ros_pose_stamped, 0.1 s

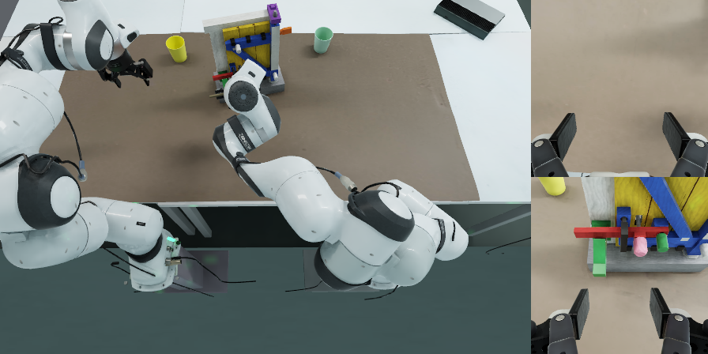R 456 95 207, 68 13 -72, 22 -98 2, 58. L 451 425 235, 9 1 -100, 8 -100 0, 87. Camera -226 3 1034, 40 0 -92, -1 -100 0
right_pose: {position: {x: 0.4562, y: 0.0953, z: 0.2073}, orientation: {x: -0.923, y: -0.106, z: -0.370, w: 0.029}}
right_gripper: {position: 0.0579}
left_pose: {position: {x: 0.4512, y: 0.4245, z: 0.2348}, orientation: {x: -0.998, y: -0.039, z: -0.048, w: 0.003}}
left_gripper: {position: 0.0873}

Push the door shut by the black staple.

right_pose: {position: {x: 0.4314, y: 0.0811, z: 0.1957}, orientation: {x: -0.934, y: -0.107, z: -0.338, w: 0.039}}
right_gripper: {position: 0.0878}
left_pose: {position: {x: 0.4512, y: 0.4246, z: 0.2347}, orientation: {x: -0.998, y: -0.039, z: -0.048, w: 0.003}}
left_gripper: {position: 0.0877}
